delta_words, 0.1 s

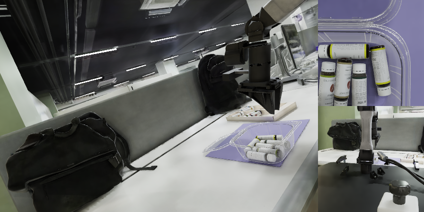R 318 170 484, -17 95 26, 85 1 53, 33. Camera 300, -2 6 100, 93 38 0

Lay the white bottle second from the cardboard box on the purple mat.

R right 1 down 14 near 9 tipnear 4 tipright 3 open 1
